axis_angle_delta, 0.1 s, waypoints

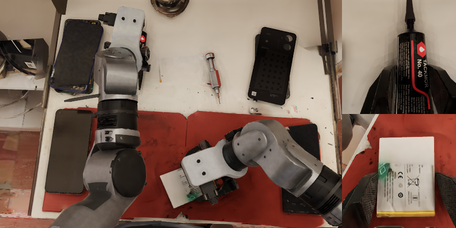R 178 -36 14, -28 58 -76, 91 42 -1, 62. L 441 82 14, 61 -11 -78, -16 -99 0, 34. Camera 97 -1 676, 30 1 -95, 4 -100 0

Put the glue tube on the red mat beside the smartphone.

right position: -0.1 0.0 0.7; rotation: -0.80 0.33 -0.49 0.5; gripper: 5.2
left position: 0.0 0.0 0.6; rotation: -0.36 -0.65 -0.66 0.1; gripper: 2.4
